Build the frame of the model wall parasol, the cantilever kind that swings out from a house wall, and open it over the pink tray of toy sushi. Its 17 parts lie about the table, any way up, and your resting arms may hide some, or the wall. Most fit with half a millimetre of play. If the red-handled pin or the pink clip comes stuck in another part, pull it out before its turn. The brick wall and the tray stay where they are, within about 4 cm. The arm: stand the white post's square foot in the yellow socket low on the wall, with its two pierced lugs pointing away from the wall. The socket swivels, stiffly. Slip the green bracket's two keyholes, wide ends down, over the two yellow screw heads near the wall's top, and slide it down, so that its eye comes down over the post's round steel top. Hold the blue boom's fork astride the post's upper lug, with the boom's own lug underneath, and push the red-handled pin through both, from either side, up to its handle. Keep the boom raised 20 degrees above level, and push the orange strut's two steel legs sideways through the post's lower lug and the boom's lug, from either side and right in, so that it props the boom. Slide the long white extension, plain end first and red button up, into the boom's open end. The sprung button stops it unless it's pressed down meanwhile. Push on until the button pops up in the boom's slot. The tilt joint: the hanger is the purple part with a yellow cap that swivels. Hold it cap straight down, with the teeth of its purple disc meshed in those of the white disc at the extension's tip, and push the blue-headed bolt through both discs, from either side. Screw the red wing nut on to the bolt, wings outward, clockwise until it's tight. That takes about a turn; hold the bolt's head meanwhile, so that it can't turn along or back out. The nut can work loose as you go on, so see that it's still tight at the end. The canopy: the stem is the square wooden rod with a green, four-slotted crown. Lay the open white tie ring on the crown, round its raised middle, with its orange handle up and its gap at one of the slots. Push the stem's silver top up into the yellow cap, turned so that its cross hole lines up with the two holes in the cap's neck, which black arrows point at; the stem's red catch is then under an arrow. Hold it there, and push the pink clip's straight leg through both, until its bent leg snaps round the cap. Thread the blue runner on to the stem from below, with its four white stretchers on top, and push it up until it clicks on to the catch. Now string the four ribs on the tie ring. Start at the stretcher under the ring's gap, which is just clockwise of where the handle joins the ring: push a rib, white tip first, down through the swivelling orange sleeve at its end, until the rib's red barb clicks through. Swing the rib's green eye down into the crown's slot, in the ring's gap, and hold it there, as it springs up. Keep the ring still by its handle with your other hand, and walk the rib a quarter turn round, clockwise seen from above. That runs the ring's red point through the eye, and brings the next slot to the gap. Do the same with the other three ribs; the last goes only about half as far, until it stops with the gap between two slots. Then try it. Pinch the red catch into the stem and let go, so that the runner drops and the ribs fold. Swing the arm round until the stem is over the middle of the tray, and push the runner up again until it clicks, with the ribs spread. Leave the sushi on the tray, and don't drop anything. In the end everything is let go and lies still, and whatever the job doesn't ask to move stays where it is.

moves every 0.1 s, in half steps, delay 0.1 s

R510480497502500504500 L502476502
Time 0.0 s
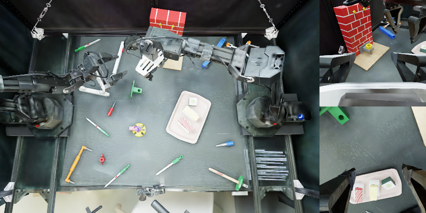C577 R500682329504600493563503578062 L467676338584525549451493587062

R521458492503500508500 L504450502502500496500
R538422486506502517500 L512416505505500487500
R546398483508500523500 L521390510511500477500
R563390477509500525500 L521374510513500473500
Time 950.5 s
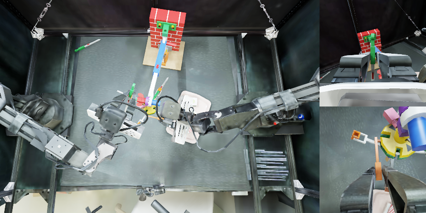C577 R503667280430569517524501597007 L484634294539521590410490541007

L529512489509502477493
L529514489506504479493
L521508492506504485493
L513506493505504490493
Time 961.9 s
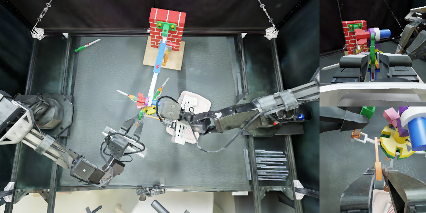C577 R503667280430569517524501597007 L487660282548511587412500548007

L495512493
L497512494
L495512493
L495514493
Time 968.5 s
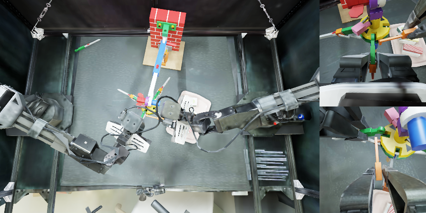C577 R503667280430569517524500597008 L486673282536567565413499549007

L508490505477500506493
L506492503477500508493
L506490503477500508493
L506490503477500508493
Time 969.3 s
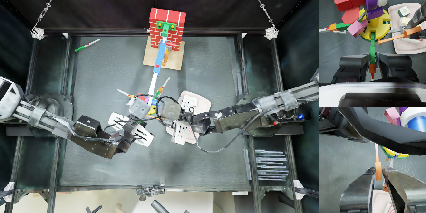C577 R503668280430569517524500597008 L486675282527584546414499551007

L502494500485498504493
L500502500492498503493
L498506502498498504493
L498506502
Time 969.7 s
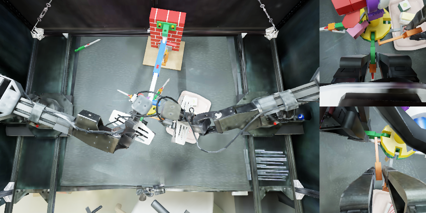C577 R504668279430569517524501597008 L486674281526587542415500552007

L498506504
L498506504
L498506504
L498506502
L498506504
L498504504
L498506504
L498506504
L498506504
L498504504
L498506504
L498506502
R498498502 L493502505498508502493
R498498504 L493498507496518500493
R496496502 L489496511496522498493
R498496504 L489496513496528498493
R496496502 L489494513496532498493
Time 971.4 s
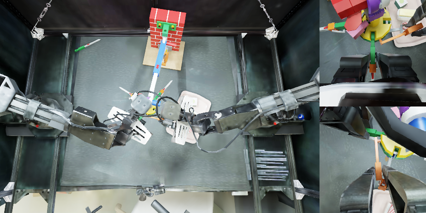C577 R504668279430569517524501597008 L485674282531587538423500563007

R496496502 L493496511498524498493
R496496502 L493498511498522498493
R496494502 L491496513498528498493
R496496502 L493496513496524498493
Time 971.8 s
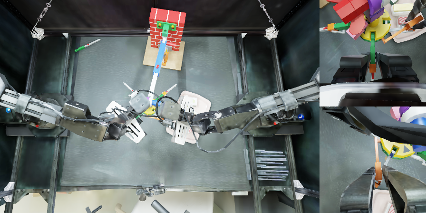C577 R503668279430569517524501597007 L484674284537588531435500576007

L493498511496524498493
R498496502 L493498513498526498493
L495498512498522498493
L495496513496524498493
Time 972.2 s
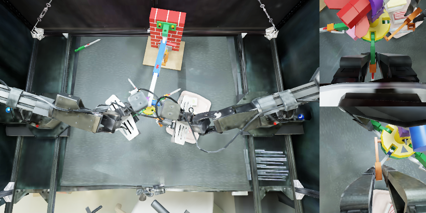C577 R503668279430569517524501597007 L482674285541588524447501585007

L494498515498528498493
L495496513498524498493
L495496513498524498493
L495496513496528498493
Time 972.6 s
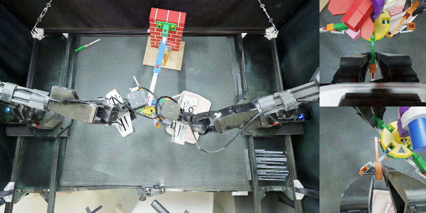C577 R503668280430569517524501597008 L481674287545588517463501593007

L497498514496522498493
L497498512496522498493
L496498516498526498493
L499496512498524496493
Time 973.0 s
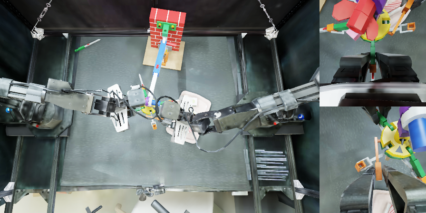C577 R503668280430569517524501597008 L481674290547588508479502598007

L499498514496524498493
L498498516496528498493
L499498510496522498493
L501500512496520500493
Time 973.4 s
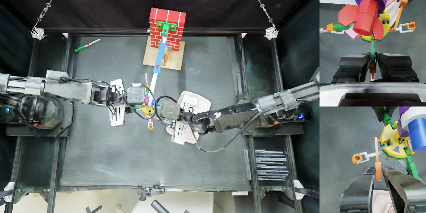C577 R503668280430569517524501597008 L481674292548588500495503600007

L505498513498524498493
L507498513498524498493
L506500515498524500493
L506500517496528500493
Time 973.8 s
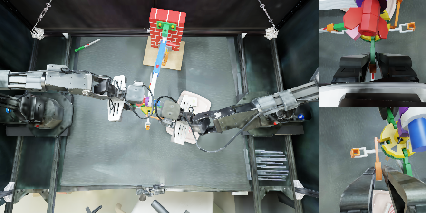C577 R503668280430569517524501597008 L481674294548587492511503599007

L507500513496524500493
L507498513496524500493
L508500515498526498493
L509498513498522498493
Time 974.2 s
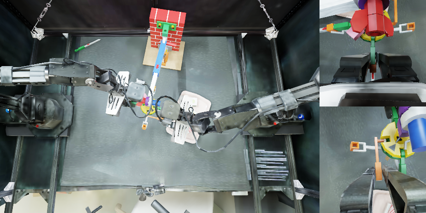C577 R503668280430569517524501597008 L481674296546587483528504596007

L509498513498524498493
L510498515498528500493
L509498513498524500493
L511498511496524500493
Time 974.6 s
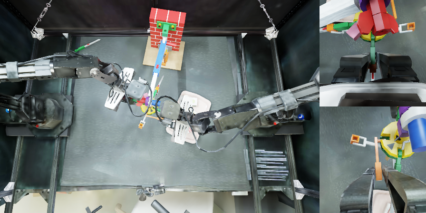C577 R503668280430569517524501597008 L482674298543587476543504590007

L511498513496528498493
L511498513498524498493
L505502507500512500493
L500504502
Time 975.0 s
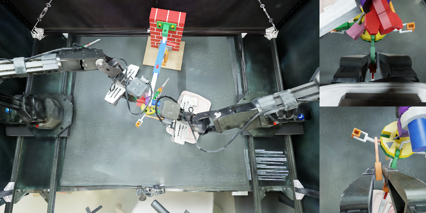C577 R503668280430569517524501597008 L483674299539587469555505584007

hold
hold
hold
hold
hold
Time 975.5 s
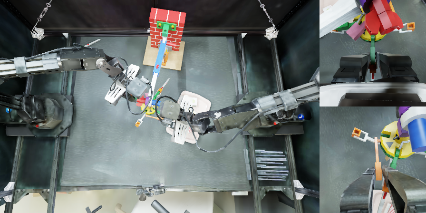C577 R503668280430569517524501597008 L483674299539587469555504583007

L498502500
hold
L498502500500498500515
L496502500500498500515
L500498502500498500512
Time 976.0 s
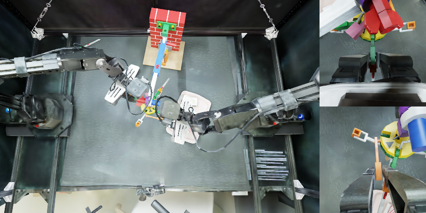C577 R503667280430569517524500597008 L482675299538587470555505583019

L504494500
L506492501
L504492498
L506492501
L506490501
L506492501
L506492501
L506492501
L504492498
L506492501
L506492501
L506492501
L506492501
L506492501
L506490501
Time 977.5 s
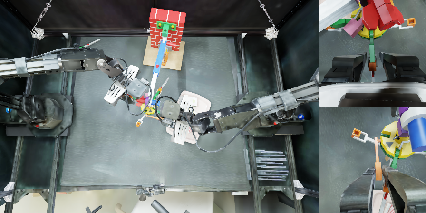C577 R503667280430569517524501597008 L482676299538588470555505583021

L506492503
L504494500
L502496500
L502496500
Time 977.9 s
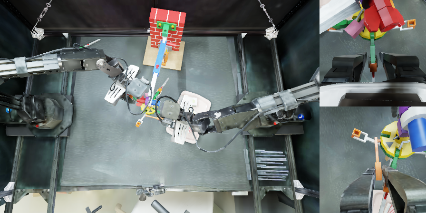C577 R503667280430569517524501597007 L482675299538587470555505583021

L502496500
L502496500
L500494500
L500494500
L502496500
L500496500
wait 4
L491482507
L483468512
L476448522
L471440529
L470436533
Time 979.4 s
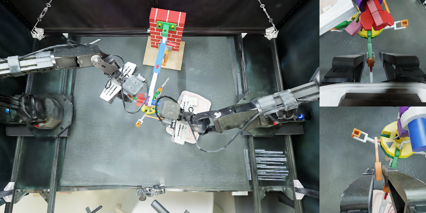C577 R503667280430569517524501597007 L479668301538587469556505583021

L471436531
L479464530499490506500
L487492531497480510500
L490510535495472513506
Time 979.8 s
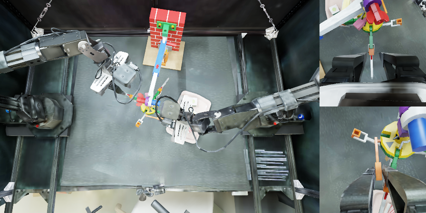C577 R503667280430569517524501597007 L475661305538588470551507586021

L490516539492466515506
L489522543492462517507
L489524545492460519500
L489526545492460519505
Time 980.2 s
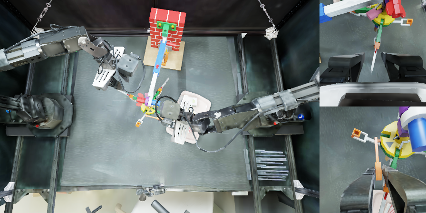C577 R503667280430569517524501597007 L473663310536589474530515594029

L487526547492458519500
L487522545492458519505
L485524545492460519500
L485524547492460517500
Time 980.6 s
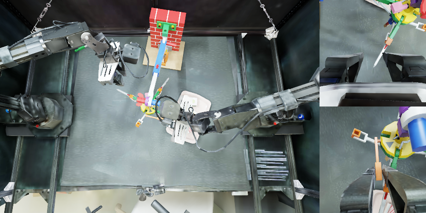C577 R503667280430569517524501597007 L471666317533592478503523597035

L485524545492458517500
L483524544494458517500
L481522544494458517500
L481522542494458517500
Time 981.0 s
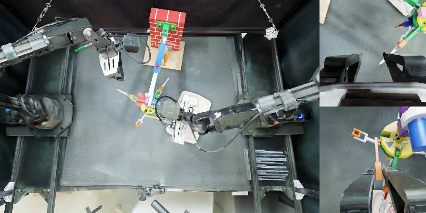C577 R503667280430569517524501597007 L468669323529594481476526593035

L481522544494458517500
L479522544494458517500
L479522544494458515500
L477522544494458515500
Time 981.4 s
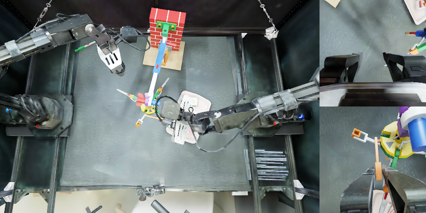C577 R503667280430569517524501597007 L465672328525595484450527582035

L477522544494458515500
L477522542496458516500
L477520542496458516500
L475520542496458516500
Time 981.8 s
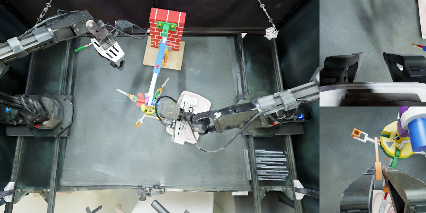C577 R503667280430569517524501597007 L462675334521597487428525565035

L473520541496458516500
L471522541496458516500
L472522539496458516500
L479516530499472512500
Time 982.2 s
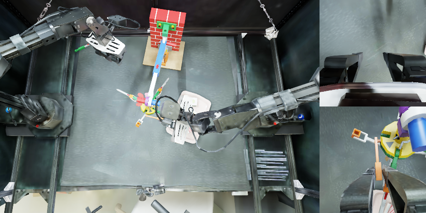C577 R503667280430569517524501597007 L458677339517598489412520543035

L481514530499474510500
L481512526499474510500
L479514528499474510500
L484512522499484508500
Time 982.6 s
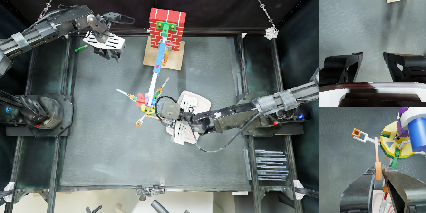C577 R503667280430569517524501597007 L456679342514599490406516529035

L484510518499486508500
L484510520499484508500
L484510522499480508500
L482514522499480508500
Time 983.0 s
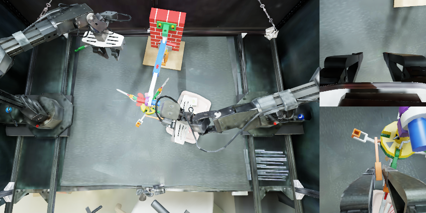C577 R503667280430569517524501597007 L455679344512599490403514521035

L482512520499482508500
L486508515499490506500
L489508513502496504500
L491506511
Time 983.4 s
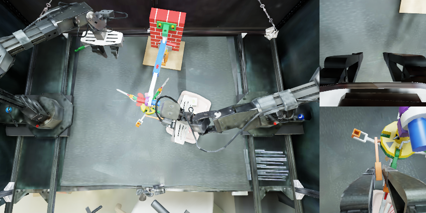C577 R503667280430569517524501597007 L454680345511599491402512513035

L491506509
L491506507
L491506507
L491506507
L491504509
L489506507
L491504507
L491506507
L491506507
L489506507
L489506507
L489506507
L491506507
L489506507
L491506505
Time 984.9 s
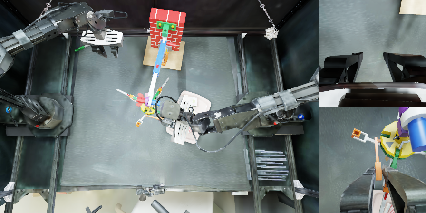C577 R503667280430569517524501597007 L454680346511599491402512513035

L494506503
L491506505
L493504505
L494506503
L494506503
L494504503
L494506503
L484512514497482508500
L475516524497468512500
L468520533497458514500
L468520535499456514500
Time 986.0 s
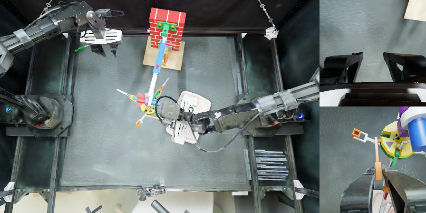C577 R503667280430569517524501597007 L451682348508599491400508497035

L466518535499456514500
L466518533498458516500
L467518531499458514500
L467518531501458514500
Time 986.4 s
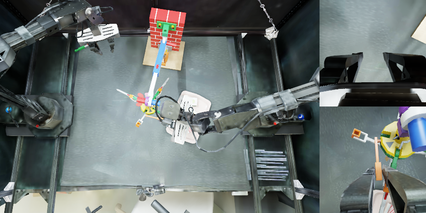C577 R503667280430569517524501597007 L447684353504600492404501473035

L464518532501458514500
L465518530501458514500
L465516530501458514500
L463518530501458514500
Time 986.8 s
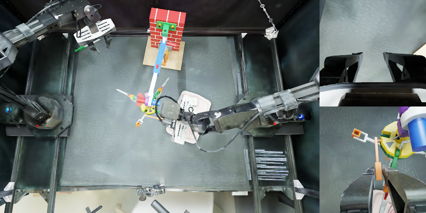C577 R503667280430569517524501597007 L442687358498600492416495445035

L463516528501458514500
L461518528502456514500
L461516528502456514500
L461518528502458514500
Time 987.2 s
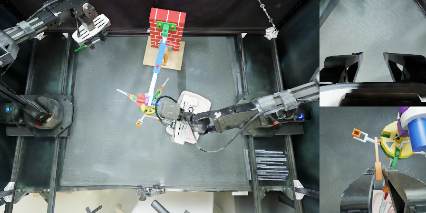C577 R503667280430569517524501597007 L437689362494600493435490425035

L459520526502458514500
L457518526502458514500
L457518526502458514500
L457518526502458516500
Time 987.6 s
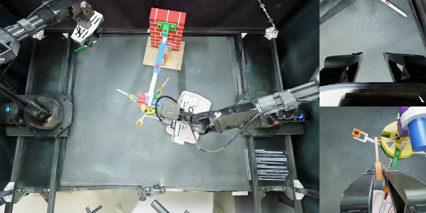C577 R503667280430569517524501597007 L431692366489599492458489410035

L457516524502458514500
L455516523502456514500
L453518523504456515500
L453518521504458517500
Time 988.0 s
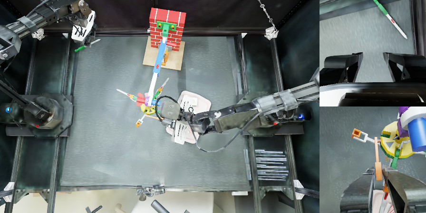C577 R503667280430569517524501597007 L425694370485598491485489402035

L453518521504458517500
L452520519504458517500
L452518519504458515500
L450518519504458515500
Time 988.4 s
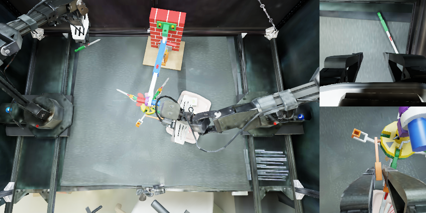C577 R503667280430569517524501597007 L419697373480597490512492401035

L450520517506458515500
L450522517506458517500
L448524513504460517500
L449526509502464514500
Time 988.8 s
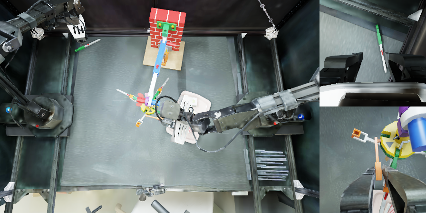C577 R503667280430569517524501597007 L412700377476596489538499407035

L459522504501476510500
L470526497499486508500
L477526493497492506500
L477528491495496506500
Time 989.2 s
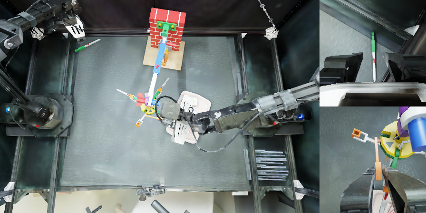C577 R503667280430569517524501597007 L409703379474596488548502412035

L477524493495496506500
L479524494498496504500
L479522492498496504500
L479524492498496504500
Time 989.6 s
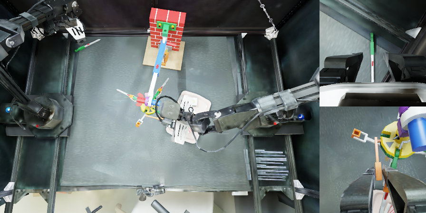C577 R503667280430569517524501597007 L407706379474596488550503413035

L481520492495496506500
L485514490495498506500
L485510490
L487508491
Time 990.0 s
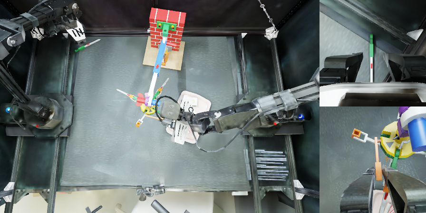C577 R503667280430569517524501597007 L407708379474596488551503414035

L487506493
L487506493
L487506493
L487506491
L487506493
L489504493
L493502493
L494504495
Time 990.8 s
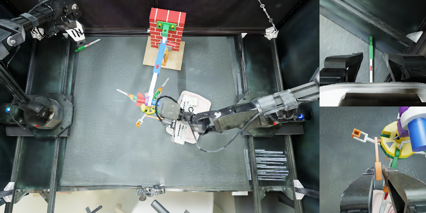C577 R503667280430569517524501597007 L406708378473595487551503414035

L496502496
L496502496
L496502496
L496502496
L496502496
L494502495
L496502496
L496502496
L494502495
L496500498
L496502496
L496502496
L496502498
L496502496
L496508498
L494514497
L496516500
L496518500
L496520498
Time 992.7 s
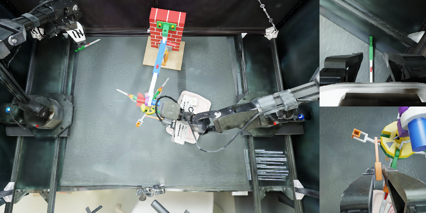C577 R503667280430569517524501597007 L405710379473595487551502414035

L494520499
L494520499
L494520499498498500500
L494518497
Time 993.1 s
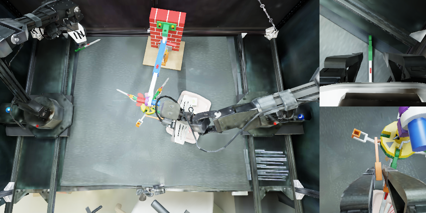C577 R503667280430569517524501597007 L405713379473595487551502414035

L496518498
L496520496
L496518496
L494518495
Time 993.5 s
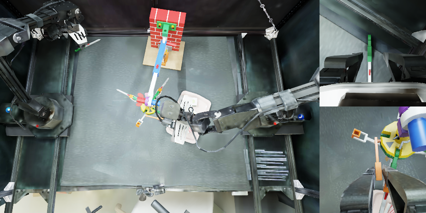C577 R503667280430569517524501597007 L405716379473595486551502414035

L494518495
L494516495
L494516495
L494518495
